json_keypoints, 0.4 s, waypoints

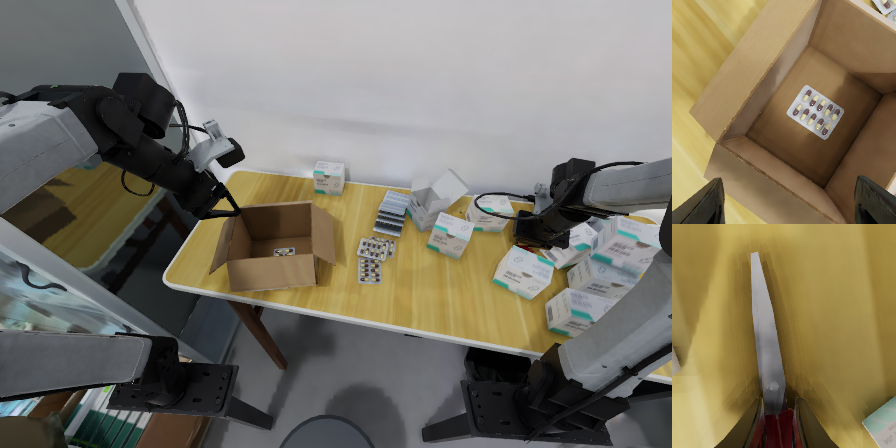R 354 -423 14, 31 -10 -95, -31 -95 -1, 16. L 278 238 208, 33 -37 -87, -73 -68 1, 65. Camera -75 -2 570, 64 6 -76, 6 -100 -3
{"right": {"points": [317.0, -411.8, 127.6, 360.0, -406.0, 14.3, 348.8, -440.5, 14.1]}, "left": {"points": [239.4, 282.3, 312.4, 247.4, 209.3, 208.5, 309.3, 266.9, 207.3]}}

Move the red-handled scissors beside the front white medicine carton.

{"right": {"points": [316.7, -411.4, 134.7, 358.3, -411.6, 21.5, 350.4, -436.2, 21.5]}, "left": {"points": [239.2, 282.3, 312.6, 247.6, 209.7, 208.6, 309.0, 266.9, 207.4]}}
